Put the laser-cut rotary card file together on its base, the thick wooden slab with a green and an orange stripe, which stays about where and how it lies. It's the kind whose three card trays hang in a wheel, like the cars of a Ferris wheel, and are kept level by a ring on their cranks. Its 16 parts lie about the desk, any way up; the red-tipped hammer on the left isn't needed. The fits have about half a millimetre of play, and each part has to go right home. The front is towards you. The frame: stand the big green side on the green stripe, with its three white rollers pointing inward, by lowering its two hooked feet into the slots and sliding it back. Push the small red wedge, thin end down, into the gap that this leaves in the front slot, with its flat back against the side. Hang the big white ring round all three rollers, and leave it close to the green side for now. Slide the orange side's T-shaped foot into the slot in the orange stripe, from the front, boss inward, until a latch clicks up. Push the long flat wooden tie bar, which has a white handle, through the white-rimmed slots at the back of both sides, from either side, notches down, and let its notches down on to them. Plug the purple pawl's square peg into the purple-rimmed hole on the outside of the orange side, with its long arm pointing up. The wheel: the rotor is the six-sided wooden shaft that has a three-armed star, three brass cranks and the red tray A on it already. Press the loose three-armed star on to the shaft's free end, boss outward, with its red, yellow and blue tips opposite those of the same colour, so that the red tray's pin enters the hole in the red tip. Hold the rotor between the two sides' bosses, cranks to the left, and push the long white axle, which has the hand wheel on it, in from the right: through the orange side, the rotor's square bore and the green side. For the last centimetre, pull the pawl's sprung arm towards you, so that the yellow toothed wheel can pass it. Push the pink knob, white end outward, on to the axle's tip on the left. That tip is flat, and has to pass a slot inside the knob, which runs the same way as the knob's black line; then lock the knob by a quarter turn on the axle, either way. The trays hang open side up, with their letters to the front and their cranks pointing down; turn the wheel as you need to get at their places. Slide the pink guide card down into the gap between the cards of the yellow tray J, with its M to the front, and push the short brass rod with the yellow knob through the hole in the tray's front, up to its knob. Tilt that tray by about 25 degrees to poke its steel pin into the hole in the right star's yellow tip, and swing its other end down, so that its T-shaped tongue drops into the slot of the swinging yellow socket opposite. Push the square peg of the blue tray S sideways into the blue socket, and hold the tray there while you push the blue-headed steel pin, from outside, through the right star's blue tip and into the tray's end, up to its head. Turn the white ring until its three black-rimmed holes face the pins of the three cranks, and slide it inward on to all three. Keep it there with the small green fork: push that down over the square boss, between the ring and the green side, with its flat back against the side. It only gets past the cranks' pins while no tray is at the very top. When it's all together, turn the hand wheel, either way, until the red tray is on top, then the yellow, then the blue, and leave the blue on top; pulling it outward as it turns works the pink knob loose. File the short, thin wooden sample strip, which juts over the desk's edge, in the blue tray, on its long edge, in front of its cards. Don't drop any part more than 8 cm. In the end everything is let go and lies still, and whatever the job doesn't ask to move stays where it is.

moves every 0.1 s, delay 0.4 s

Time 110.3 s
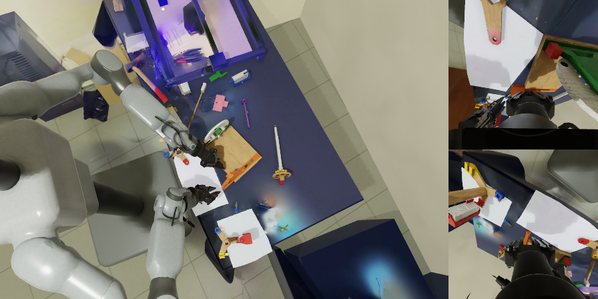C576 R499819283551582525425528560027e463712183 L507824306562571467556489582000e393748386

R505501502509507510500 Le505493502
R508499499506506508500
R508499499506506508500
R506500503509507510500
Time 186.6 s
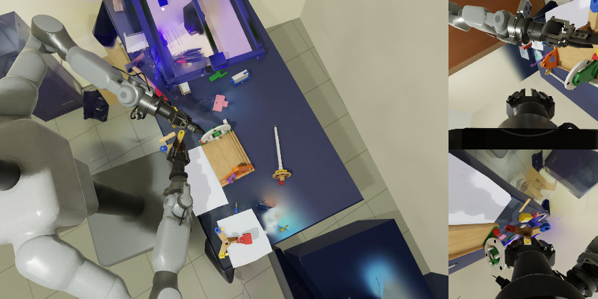C576 R458800337493534594421441516026e459730185 L487756327586519452512583555022e348730408

R502486499509499509490 L475514506496504496532
R503487500508500508490 L469524510495505498522
R502486500508500508490 L469523509495505498506
R502486499508499508490 L469523510496504497500
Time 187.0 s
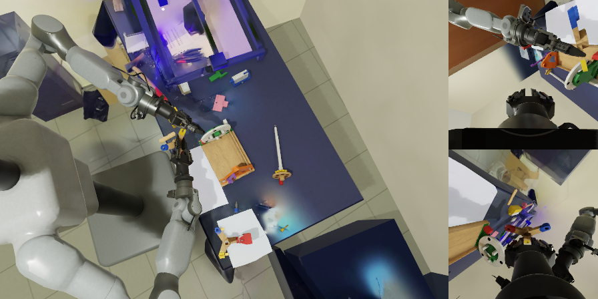C576 R460790336487513598434425501026e457733184 L486756327585516451515583553032e346729409

R502486500509499509490 L469522509495504497500
R503486500509500509490 L469523510495505497500
R501487500508499509490 L469523511496505497500
R501487500507499508490 L472522511496504498500
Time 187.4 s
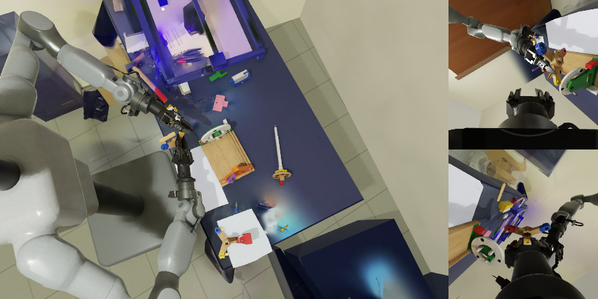C576 R461785336486501599442419493026e456736185 L475762329582509444522586547054e338726409

R501491501505500505490 L482517508498502499500
R500489501505499504490 L486517507499501500500
R500491501505499504490 L485511504498502499500
R501493500504500504490 L485512505498502499500e494504497
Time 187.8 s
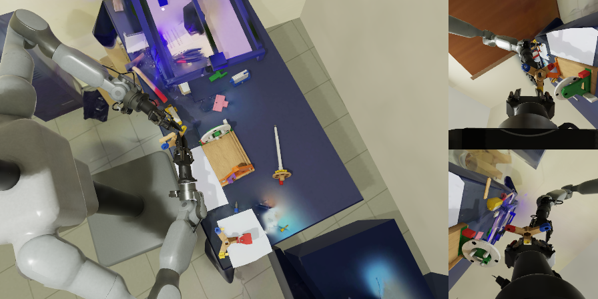C576 R462779335486488598453413482026e455739186 L462768332578499437531587538054e333723409

R500495500503500503490 L488510505498502499500e495505497
R500496500503500502490 L492507504
R500496500502500502490 L494505502499501499500
R500497501502499502490 L494504501
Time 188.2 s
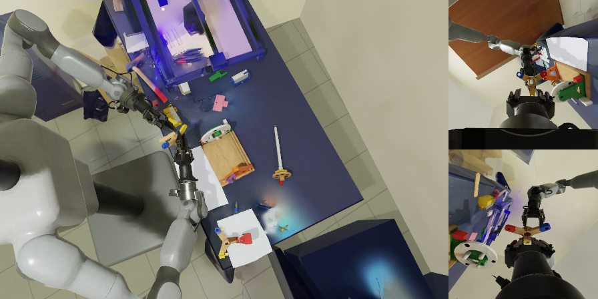C576 R463775335486480597459412476026e455741188 L455773334576496435534588534054e331723408

R500496500 L495505501499501500500
R500498501501500502490 L494504500
R500497500 L495505501499501499500
R499497500502500502490 L495505501
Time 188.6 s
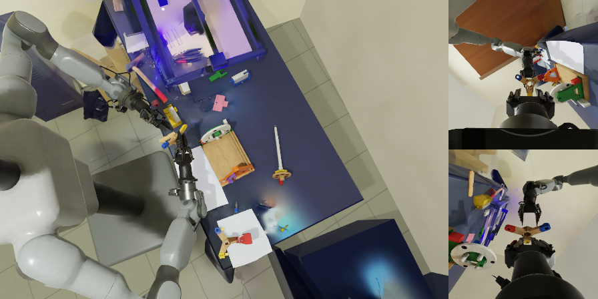C576 R463774335487476596461412473026e455742188 L452776336575494434536588532054e330724408

R499497500 L497505501
L498502499
hold
hold
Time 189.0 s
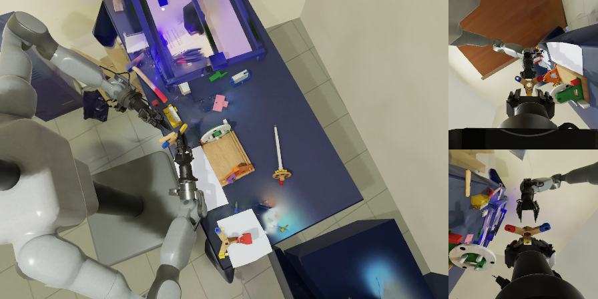C576 R463773335487474596463411471026e455743189 L450777336574492433537588530054e330724408

hold
L506500493
L512500488
L512497488
L510497491
L509498493
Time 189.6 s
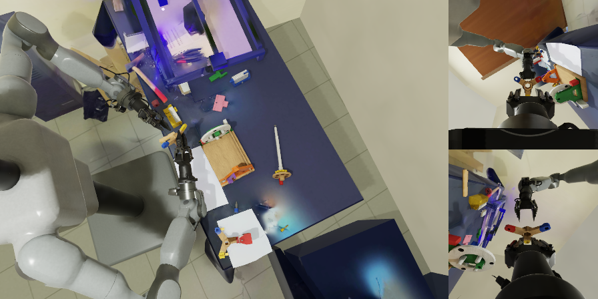C576 R463773335488473596464411470025e454743189 L450778336574492433537588530054e330725408

L508497492
L506497495
L505497496
L506498496
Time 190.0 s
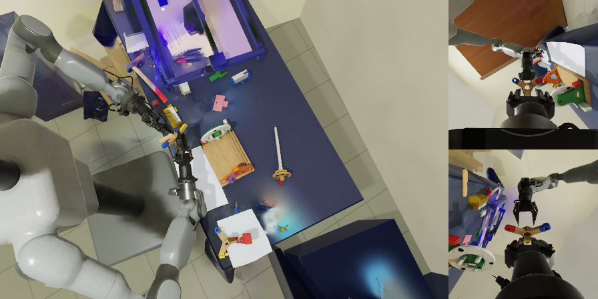C576 R463772335488473595464411470025e454743189 L454778332574492433537588530054e332728407

L506498495
L506498495
L505498496
L503498498500500500460
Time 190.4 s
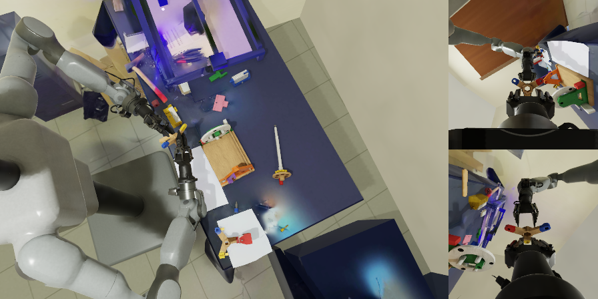C576 R463772335488473595464411470025e454743189 L456777330574492433537588530054e333730407

L502498499500500500460
L501498500500500500460
L501499501500500500466
L501499500500500500466
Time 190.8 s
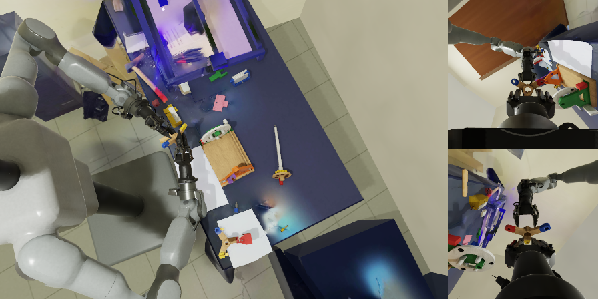C576 R463772335488473595464411470025e454743189 L457777329574492433537588530049e334731406

L501499500500500500466
hold
hold
hold
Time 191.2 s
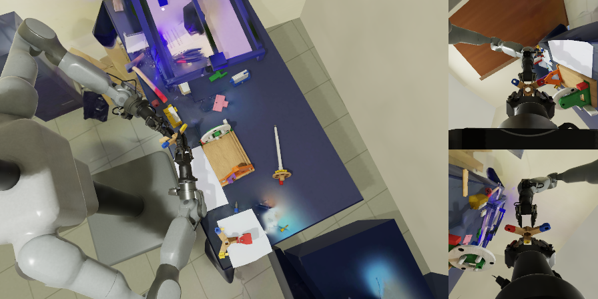C576 R463773335488473596464411470025e454743189 L458777328574492433537588530035e334731406

hold
R499500500500499500514
R499500500500499500512
R499500500500500499510
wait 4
R502504490
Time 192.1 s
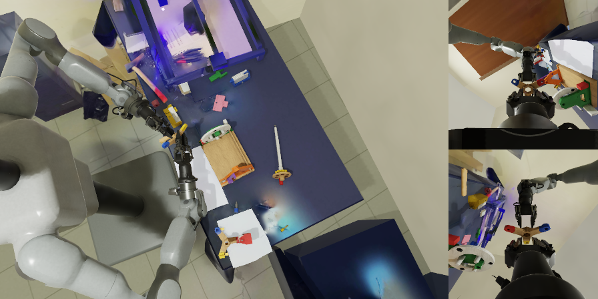C576 R463772335487473595464412470036e454743189 L458777328574492433537588530035e334731406

R502505483
R503507481
R503505488
R502504491
R502503491
R502504490
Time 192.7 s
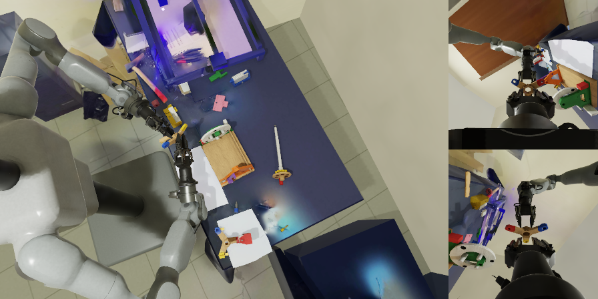C576 R463773331487473595464412470036e454743187 L458777328574492433537588530035e334731406

R502504491
R501504492
R501503493
R501503493
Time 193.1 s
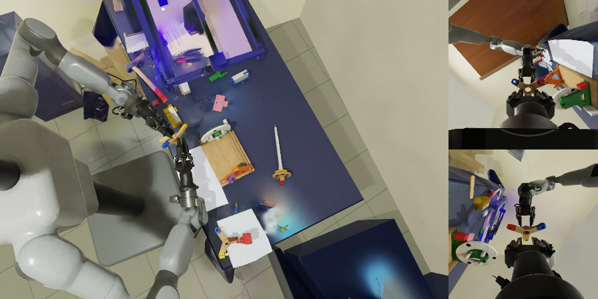C576 R464774328487473595464412470036e453742185 L458777328574492433537588530035e334731406

R501503493
R501503496
R501502498
hold
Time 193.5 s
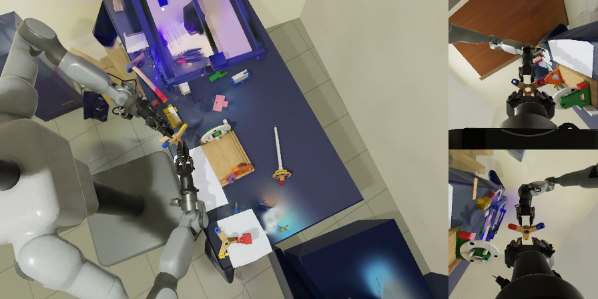C576 R464775325487473595464412470036e452741183 L458777328574492433537588530035e334731406

hold
R501504488 L502505514505500505490
R503507476 L504509527510500510490
R505511469 L506507536512499511490
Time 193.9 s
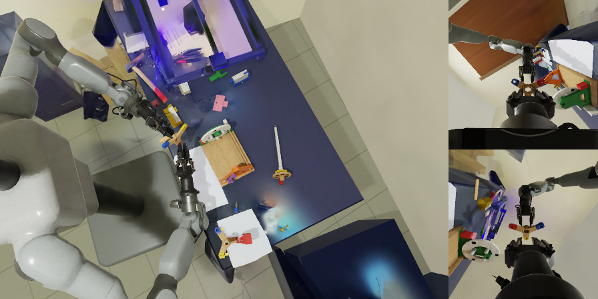C576 R464776323487473595463412470036e452741182 L458777328574492433537588530035e334730407

R506511469 L506505532511499511490
R504507481 L505505529511499510490
R502504493 L504503525509499508490
L503503520507499507490
L502501511504500504490
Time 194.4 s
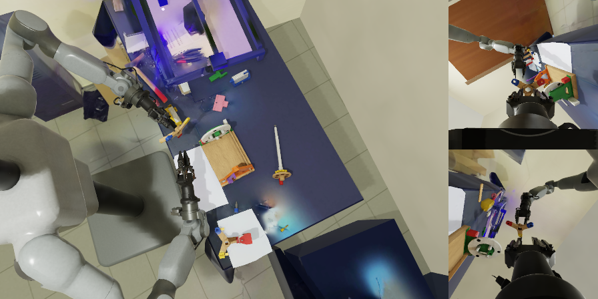C576 R465778315487472595464412469036e450740179 L459781339574512433524588542036e332723408

L502500508503500503490
L502502510504500504490
L502501512504499503490
L502500510503499502490
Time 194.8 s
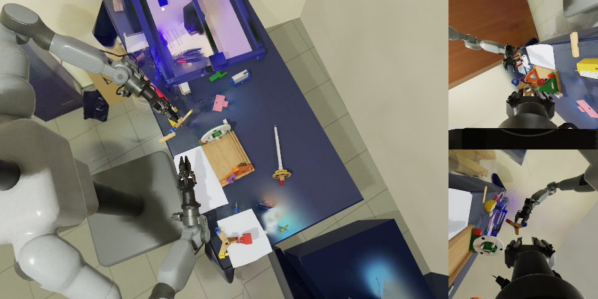C576 R466779311487473596463412470036e449739178 L460783349572528437513584553036e329717409

L501502507502500503490
L502500506502500502490
L502500507503500502490
L501501506503500502490
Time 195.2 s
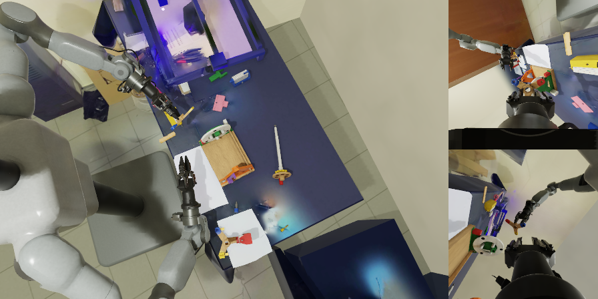C576 R466779311487473595463412470036e449739178 L461784352571534438510582556036e329716410

L501500506
L500501504
L500500503
hold
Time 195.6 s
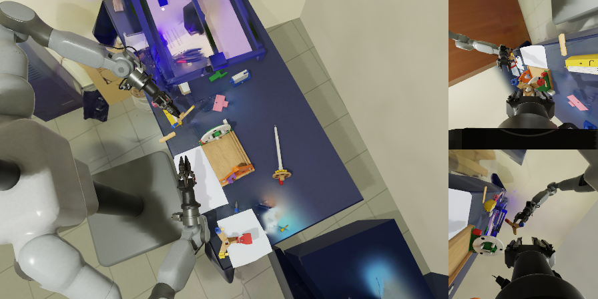C576 R466779311487473595464412470036e449739178 L461785354570539440507580559036e329715410

hold
hold
R505485489497501496500
R511469478493502492500
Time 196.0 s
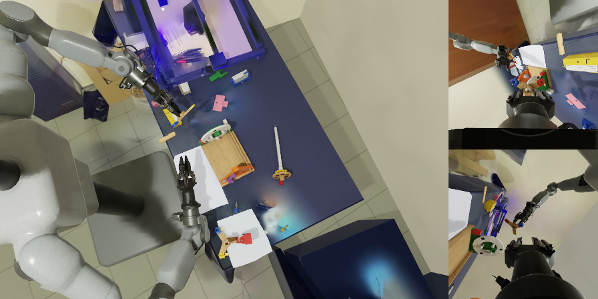C576 R466779311487473595463412470036e449738176 L461786355570539440507580560036e329715410

R519473467491503489500
R520485463491504487500
R517496469493503490500
R517497470493503490500
R517500468491503489500
R516499471492504490500
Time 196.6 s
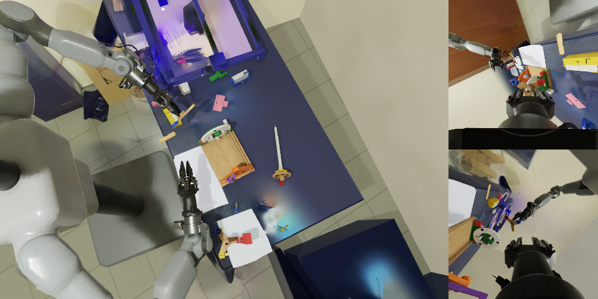C576 R469772303487484598453414479036e446727167 L461785355570539440507580560036e329715410

R516498470492504490500
R516499468491503488500
R517499470493503490500
R517497470493503490500
